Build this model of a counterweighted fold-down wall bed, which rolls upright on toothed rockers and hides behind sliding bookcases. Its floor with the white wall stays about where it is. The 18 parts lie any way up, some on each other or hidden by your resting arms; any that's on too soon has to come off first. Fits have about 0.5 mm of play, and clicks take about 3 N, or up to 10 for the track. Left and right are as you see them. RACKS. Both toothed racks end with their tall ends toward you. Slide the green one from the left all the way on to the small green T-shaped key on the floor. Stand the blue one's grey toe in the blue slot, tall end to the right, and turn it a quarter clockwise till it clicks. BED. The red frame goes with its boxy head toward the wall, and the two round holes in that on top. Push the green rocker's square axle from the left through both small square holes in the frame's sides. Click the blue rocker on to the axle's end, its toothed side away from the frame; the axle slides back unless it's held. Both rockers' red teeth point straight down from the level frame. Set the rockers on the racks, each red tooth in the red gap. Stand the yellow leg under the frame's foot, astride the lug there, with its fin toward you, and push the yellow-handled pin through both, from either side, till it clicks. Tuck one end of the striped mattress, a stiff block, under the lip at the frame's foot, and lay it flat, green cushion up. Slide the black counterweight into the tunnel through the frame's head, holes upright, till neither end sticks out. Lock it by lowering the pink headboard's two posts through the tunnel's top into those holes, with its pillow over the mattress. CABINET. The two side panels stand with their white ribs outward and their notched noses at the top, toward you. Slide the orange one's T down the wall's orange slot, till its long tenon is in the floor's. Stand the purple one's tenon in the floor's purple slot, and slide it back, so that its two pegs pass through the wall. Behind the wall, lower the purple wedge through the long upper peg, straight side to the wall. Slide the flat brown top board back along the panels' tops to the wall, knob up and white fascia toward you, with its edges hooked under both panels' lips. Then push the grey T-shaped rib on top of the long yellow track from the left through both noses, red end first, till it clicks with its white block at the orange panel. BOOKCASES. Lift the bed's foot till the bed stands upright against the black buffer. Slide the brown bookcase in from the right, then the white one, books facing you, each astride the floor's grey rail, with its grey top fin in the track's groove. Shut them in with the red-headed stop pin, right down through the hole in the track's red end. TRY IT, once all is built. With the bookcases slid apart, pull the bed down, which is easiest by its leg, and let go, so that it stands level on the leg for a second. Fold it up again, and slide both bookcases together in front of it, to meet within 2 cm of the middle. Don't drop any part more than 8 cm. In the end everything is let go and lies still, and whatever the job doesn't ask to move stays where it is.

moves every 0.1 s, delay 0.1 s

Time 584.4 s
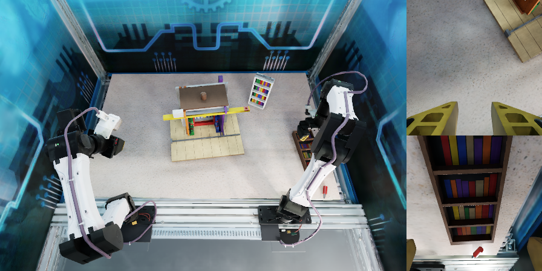C561 R612711363505596474600497509092 L418674342519583552592503462026

L509500496502504497500
L507500497501503497500
L504501498
hold
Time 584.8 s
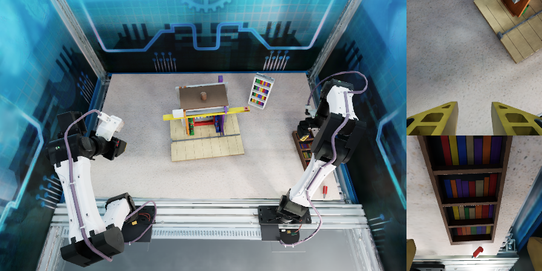C561 R612711363505596474600497509092 L420674341523582553591501458026

hold
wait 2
R500512501501499501500
R500521501502498502500
R500523501502498503500
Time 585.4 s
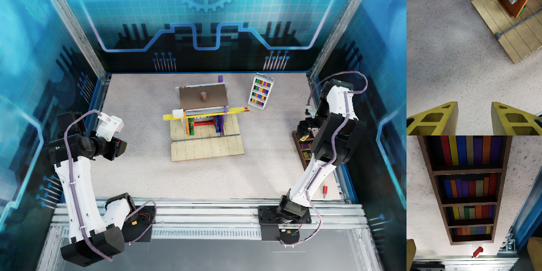C561 R612711363505596474600497509092 L421674341525581553590500457026

R500526499501498503500
R500524499501498502500
R499523499501498502500
R498519499501498502500
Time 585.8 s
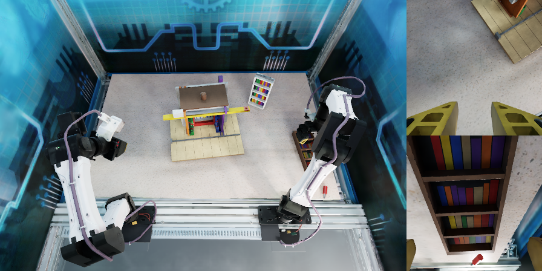C561 R613717361504596473600498509092 L421674341525581553590500457026

R498517499
R498515498
R497515496
R497514496
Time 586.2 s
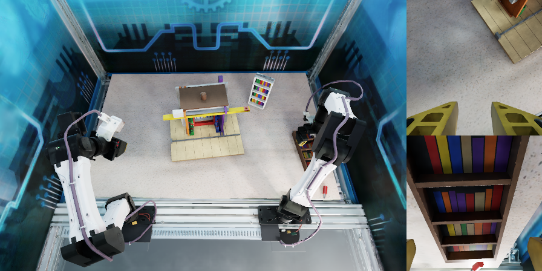C561 R613721361504596473600499509092 L421674341525581553590500457026

R497514496500499502500
R497510498
R498508500
R497508499
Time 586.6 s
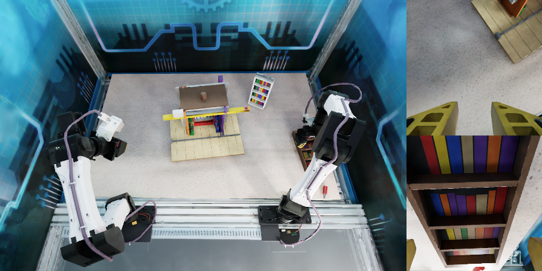C561 R613723360504596472600499509092 L421674341525581553590500457026

R497508499
R497507499
R497507499
R497506499
R498504499
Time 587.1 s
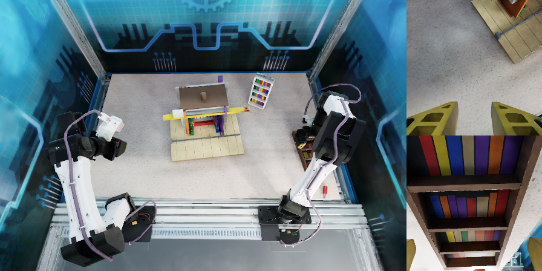C561 R613724359503596472600499509092 L421674341525581553590500457026

R499502500
hold
hold
hold
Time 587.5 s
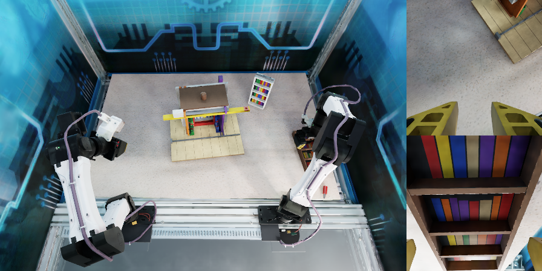C561 R612725359502596473600500510092 L421674341525581553590500457026

hold
R500504500501500499500
R500509499
R501512499
R501511500
R502510501
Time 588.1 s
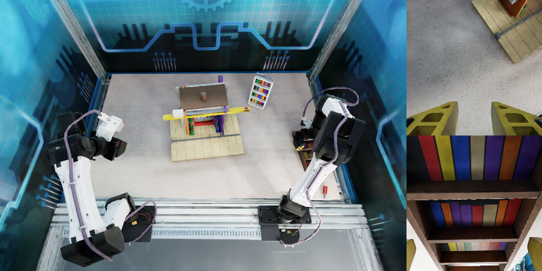C561 R612727359502596473600500510092 L421674341525581553590500457026

R502507500
R502507500
R501507498
R500508497
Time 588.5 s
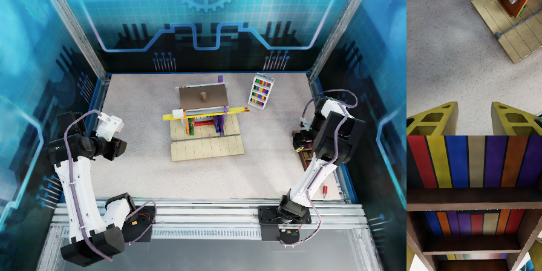C561 R612730358503596473600500510092 L421674341525581553590500457026

R500506498500500500500
R502502500
R502501502
hold
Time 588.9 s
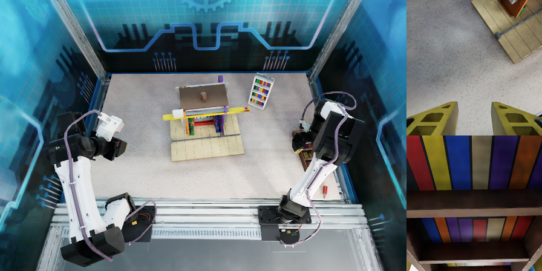C561 R612731357502596473600500510092 L421674341525581553590500457026

hold
hold
R500500501500499500460
R500500500500499500460
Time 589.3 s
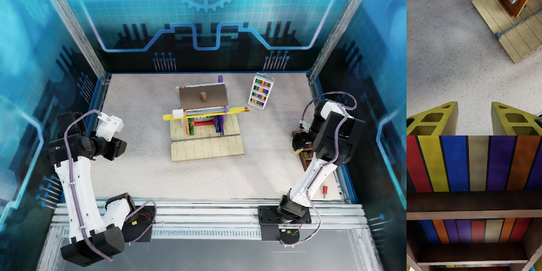C561 R612732357502596473600500510088 L420674341524582552591500457026

R500499500500500500460
R500499500500500500460
R500499501500500500460
R500499501
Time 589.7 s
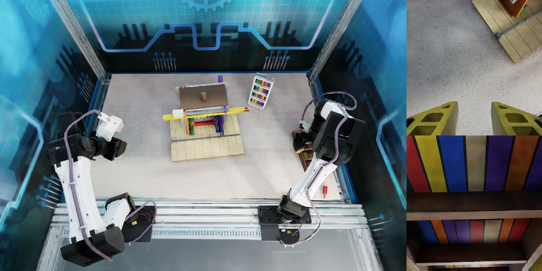C561 R612732357502596473600500510084 L420674341524582552591500457026

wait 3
R499491499 L511496507498498496518
R498482497498499501490 L523493514495496492518
R497473497 L549485522492494486540
R497464496 L565476530491490481536
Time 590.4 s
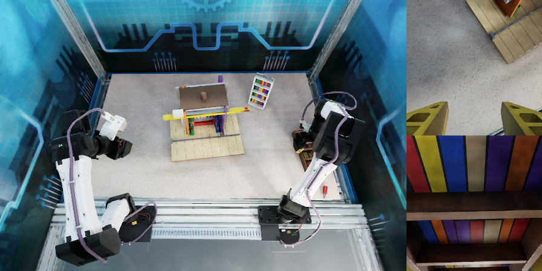C561 R612731358502596473599500510084 L426675342528583547590494457051

R496454497498501501490 L581470528491486479534
R496445498499502500490 L587469523490482478516
R494437510509503496490 L589471517490479478507
R490434519518504492490 L587473516491476478500
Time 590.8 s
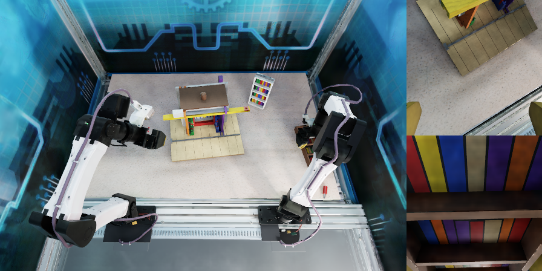C561 R613722360502596474599501510084 L453671345542585533588472461092

R483445524525504490490 L575480526495473479500
R479458530530504489490 L566483537499471480500
R479472532533505491490 L556485543503471481500
R482481534534506492490 L553483544506473481500
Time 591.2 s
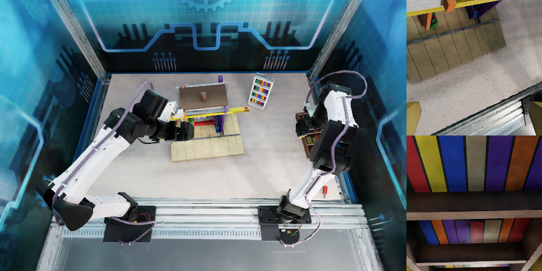C561 R608709366510599494599490509084 L476672348547583531588456483092

R485479538536507493490 L551481537507477481500
R486473541538507494490 L549480533507480481500
R485467542539506495490 L550482529506481480500
R484463541540506497490 L552483527506482479500
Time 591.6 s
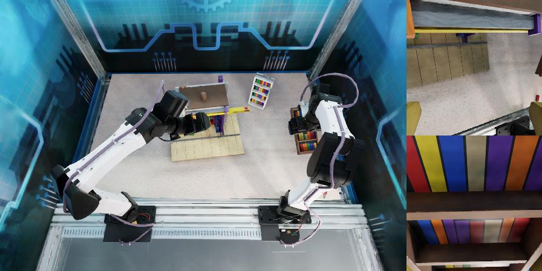C561 R602708371515597517599484504084 L489674355549578540585447501092

R482459539541505498490 L555484523505482478500
R480456538542504500490 L556485520504481477500
R479451536543504501490 L550487516504484479500
R478447534544503502490 L543487513504487481500
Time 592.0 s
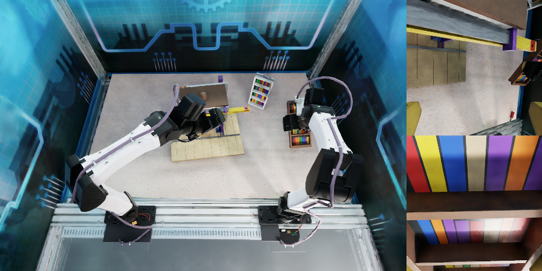C561 R595704377517589542598482498084 L503675358553571546575435514092

R474441531547502504490 L529486512505491486500
R471435528549501506490 L518486510505494489500
R468429523552500509490 L512488508505496493500
R467423519553499511490 L510489507505497494500
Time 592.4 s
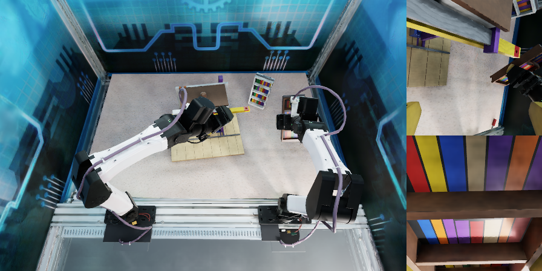C561 R587698380514573567599486494084 L510674360556566550567429519092

R468432518549497511490 L510490506505498495500
R468441518545496510490 L510490505504498495500
R472459521537496508490 L509492504504499496500
R474471522530496507490 L506495503503499497500
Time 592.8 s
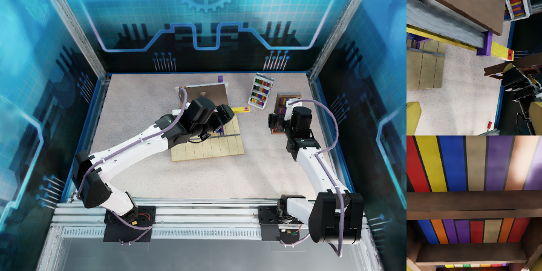C561 R577692381506551586600495496084 L511673361556563553565426519092

R478475522527497506490 L504496502
R480480519524498505490 L502499501
R481481514522498505490
R483479512522499505490
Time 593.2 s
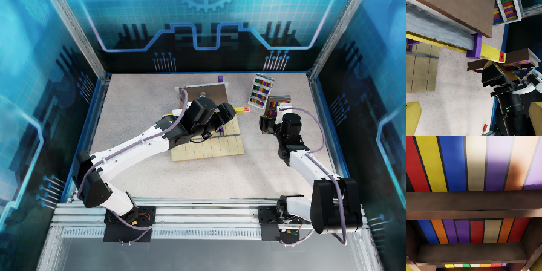C561 R569699384499544590600498502084 L512671362558560555563424517092

R485477511522500505490
R486477509521500505490
R487478507521500505490
R487478505521500506490
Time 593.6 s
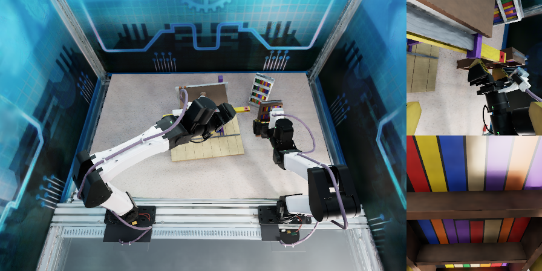C561 R563706384494541591600498507084 L513671362558560555563424518092

R486479502520500506490
R486478501520500506490
R487481498518500506490
R488487495514500506490
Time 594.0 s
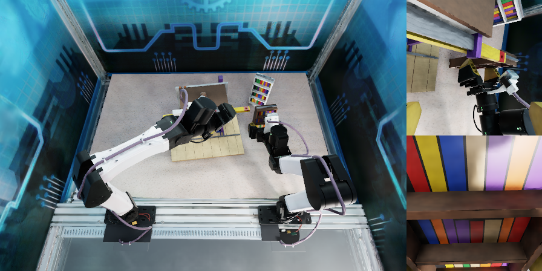C561 R559709383490535593599499511084 L513671362558561555563424517092

R492487495511501505490
R496487497509501505490
R498487499507501504490
R499487499507502504490
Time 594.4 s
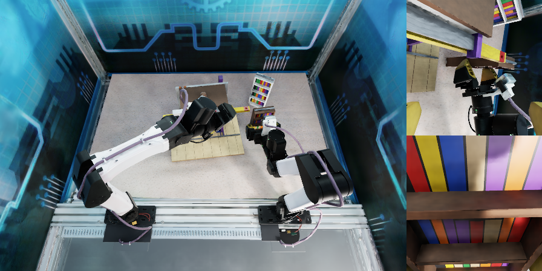C561 R556710382489530595599499512084 L513671362558561555563424517092

R499487499506501504490
R499487499506502504490
R500487500506501504490
R500487501506501503490
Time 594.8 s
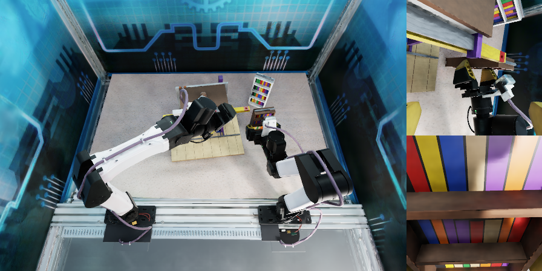C561 R556710381489529595599501512084 L513671362558561555563424517092

R500487503505501502490
R500487504505501502490
R500487504505501501490
R501488504505501501490
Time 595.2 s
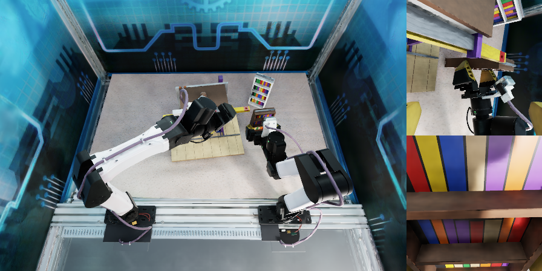C561 R556709381489528595599502511084 L513671362558561555563424517092

R500490503504500501490
R500493502
R500496502
R500497501
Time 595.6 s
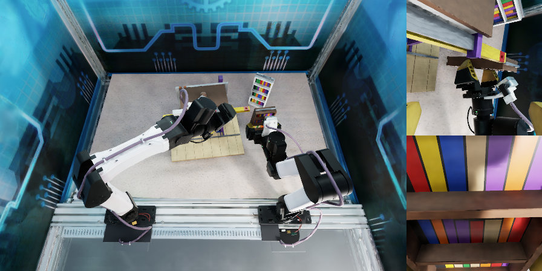C561 R556707382489525596599502511084 L513671362558561555563424517092

R500498501
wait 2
R496500502499501499490
R493500503498502499490
R493501504498502499490
R493502504497502499490
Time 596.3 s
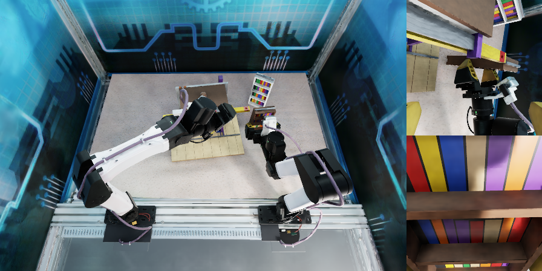C561 R554706382489523597599502511084 L513672362557561555563424518092

R495505502496502499490
R493508500496501498490
R494508499496500498490
R497508500496500498490
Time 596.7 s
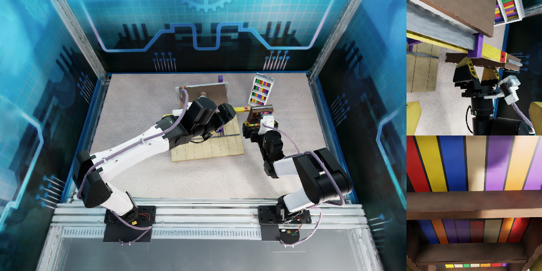C561 R552705382488522597599502511084 L512672362557561555563425518092

R499508500496501499490
R500508501496501499490
R500508501496501499490
R500508500496501498490
R500508501496501498490
R500508500496501498490
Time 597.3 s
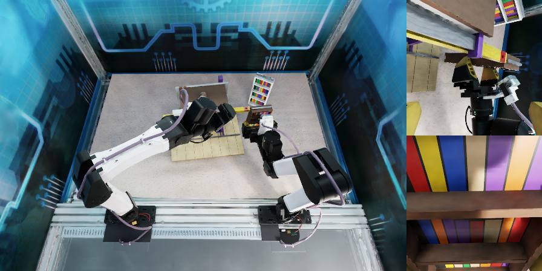C561 R551705382488523597599502511084 L512672362557561555563425518092

R500507500497500499490
R500506499
R500504500
R500503500
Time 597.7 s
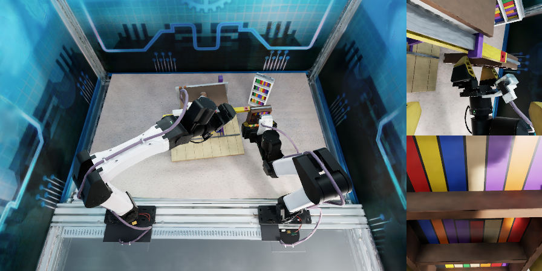C561 R551706382489525596599502511084 L512672362557561555563425518092

R500502500
hold
hold
hold
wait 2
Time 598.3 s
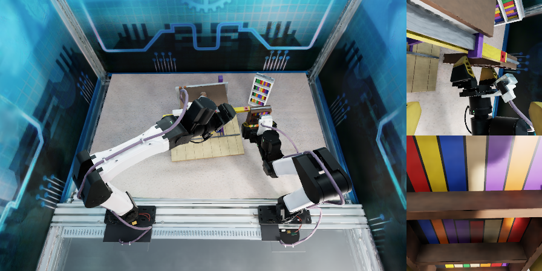C561 R551707382489526596599502511084 L512672362557561555563425518092

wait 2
R498500499
R497500499500501500490
R496500499
R494500498
R495500499
R496499499
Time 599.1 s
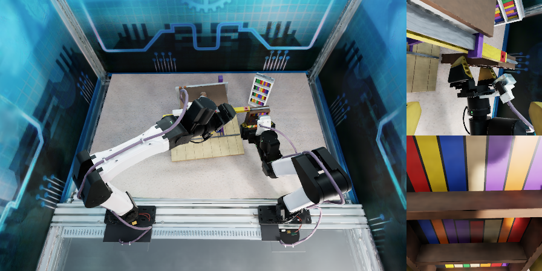C561 R550707382488526596599502512084 L512672362557561555563425518092

R498497500
R499494500501501500490
R501495501
R501495500
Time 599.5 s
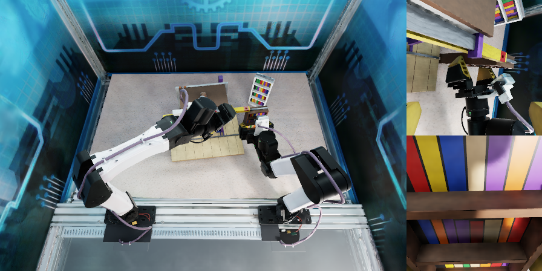C561 R548707382488526596599502512084 L512672362557561555563425518092

R501494500
R501494500
R501494500
R501494500
R501493501
R501493501
R500494501
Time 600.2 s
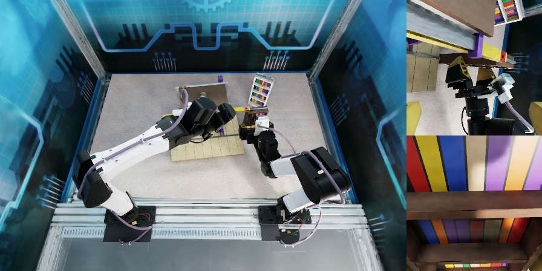C561 R548707382488527596599502512084 L512672362557561555563425518092

R500497500
hold
hold
R498499500500501500490
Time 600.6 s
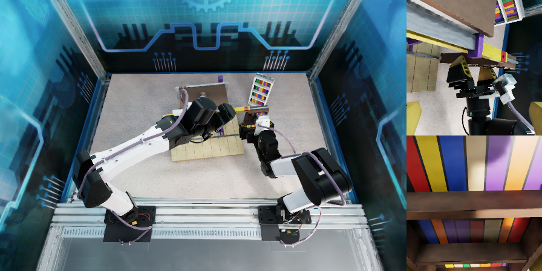C561 R549706382489526596599501511084 L512672362557561555563425518092

R497499500
R495499500
R494499500
R493499500
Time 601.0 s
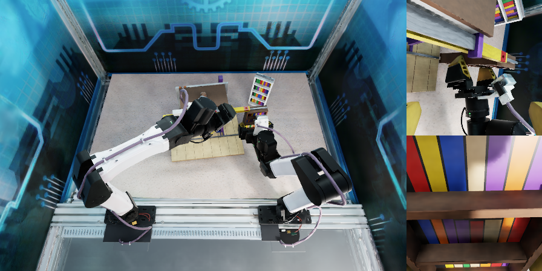C561 R547706382490526596599501510084 L512672362557561555563425518092

R492499500
R492499500
R491499500
R492499501
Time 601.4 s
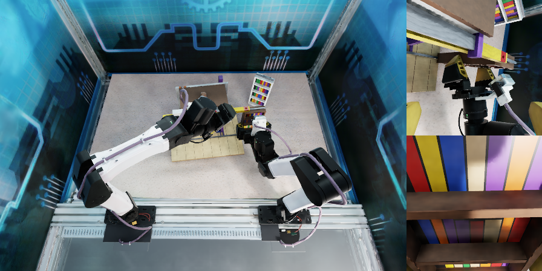C561 R545706381491526596600501510084 L512672362557561555563425518092

R493499501
R494499501
R495500501
R495500501
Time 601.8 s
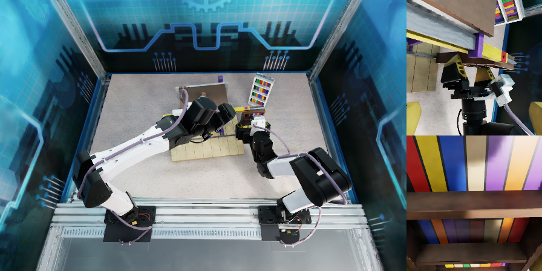C561 R545706381492526596600500508084 L512672362557561555563425518092

R495500501
R495500501
R495500501
R496500501
R497500501
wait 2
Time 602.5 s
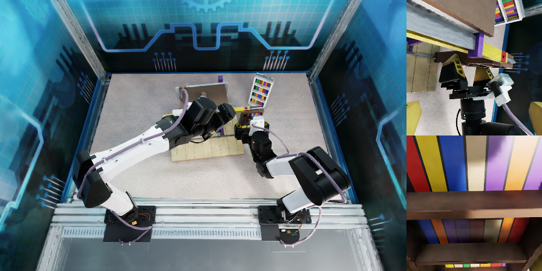C561 R544706381491526596600501509084 L512672362557561555563425518092

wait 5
R502499500
hold
R499499500
R496499500
R492500499501502500490
R489500499
R487500499
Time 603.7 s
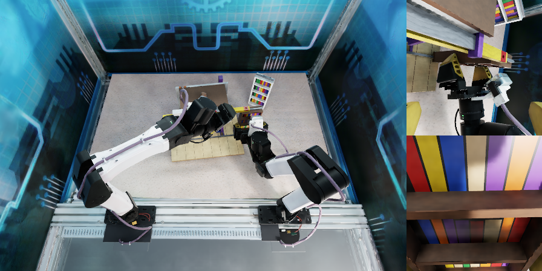C561 R541706381489526596599501511084 L512672362557561555563425518092

R491500499500503500490
R492500500500504499490
R496500500500503499490
R495500500
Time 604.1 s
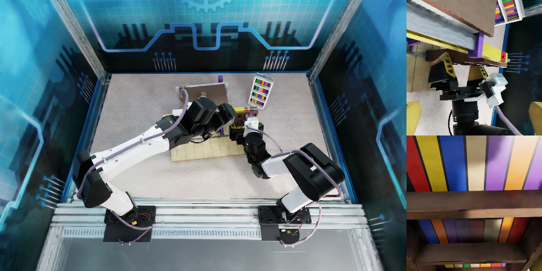C561 R537707381489525596599502511084 L512672362557561555563425518092

R496500500
R494500500500502499490
R492500500499501499490
R494499500
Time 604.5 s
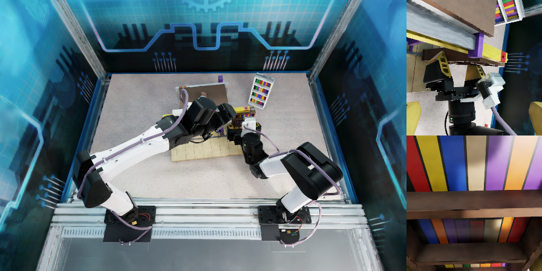C561 R535707380489525596599502511084 L512672362557561555563425518092

R495500500
R497500500
R498500500
R498500501
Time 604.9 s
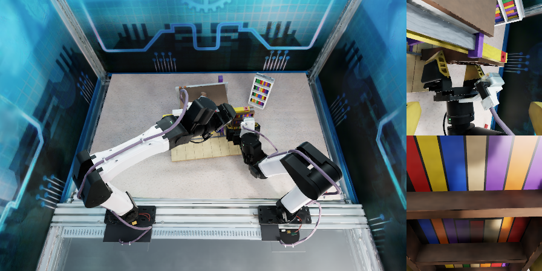C561 R534707380489525596599502511084 L512672362557561555563425518092

hold
hold
hold
hold
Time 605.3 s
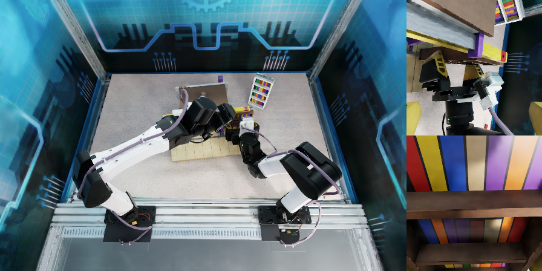C561 R533707380489526596599501511084 L512672362557561555563425518092

hold
hold
R501500500500500500514
R501500500500500500507
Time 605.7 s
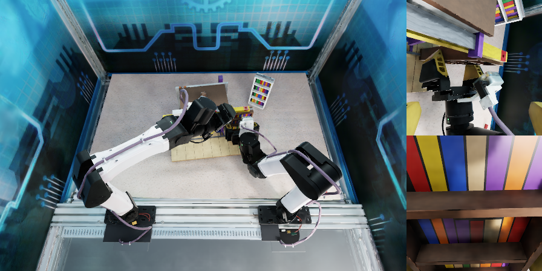C561 R533707380489526596599501511084 L512672362557561555563425518092

R501500500500500500506
R503505497
R504508495
R503508495
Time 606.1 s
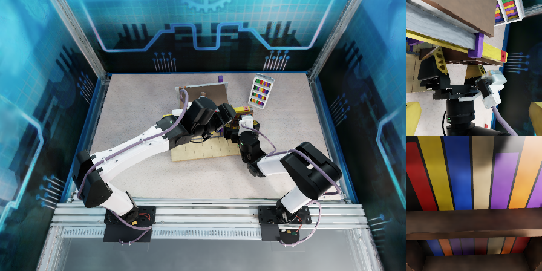C561 R532705381489524596599502511090 L512672362557561555563425518092

R503508495
R503507496
R503506497
R501503498
R500502499
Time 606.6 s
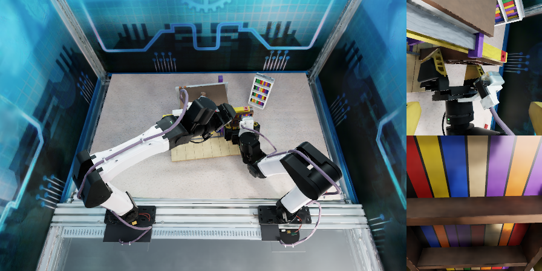C561 R533706380489525596599501511090 L512672362557561555563425518092

hold
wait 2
L488504498502506508500
L476508496504512515500
L464511493505517521500
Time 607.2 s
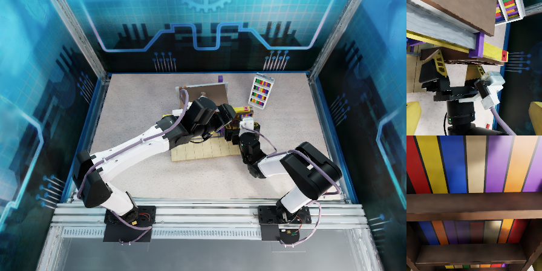C561 R533706380489526596599501511090 L512673361557562554566427515092

L455511490505520523500
R496500499500501500500 L454506486505521521500
R494501499500503500500 L457501482505522519500
R487501499500503500500 L460501479505522518500
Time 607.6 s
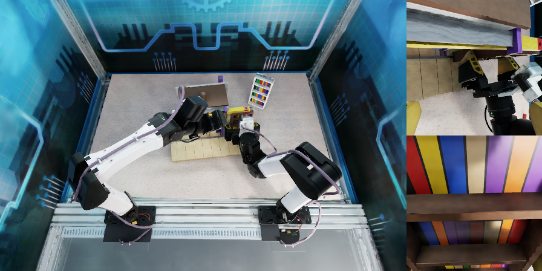C561 R533706380489526596599501511090 L501678360550572547582443500092

R482500499500504500500 L460504478504523517500
R477499501500504500500 L458506476502524517500
R475498502500504501500 L456505475502524516500
R476500502499504500500 L450502477502524515500
